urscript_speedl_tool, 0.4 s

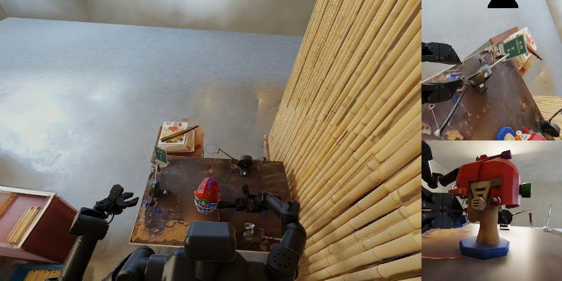R 57 1173 507, -100 -1 -4, -1 100 0, 0. L -409 1071 503, 25 74 62, 83 18 -53, 31. Camera 1261, 2 75 66, 100 -2 0

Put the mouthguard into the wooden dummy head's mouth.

speedl(in_tool([0.020, -0.008, -0.008, -0.02, 0.05, 0.02]), a=5) # right
rq_move(255) # right
speedl(in_tool([-0.101, 0.039, 0.083, -0.15, 0.03, -0.30]), a=5) # left
rq_move(180) # left
